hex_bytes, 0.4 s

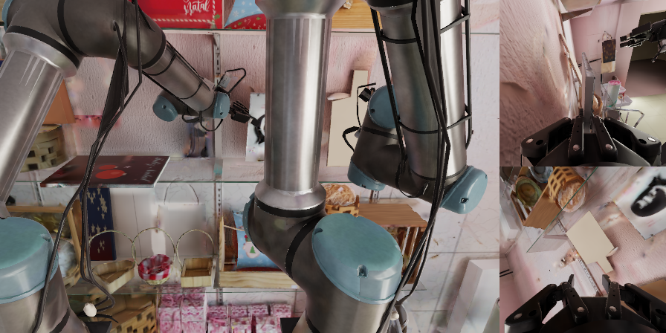R 359 168 826, 36 21 91, -76 -50 41, 62. L 25 260 1042, 86 50 4, -2 12 -99, 13. Camera 418, 1 38 93, 100 -2 0

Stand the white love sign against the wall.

8008008008008008004BD7D77FE815800800800FE9
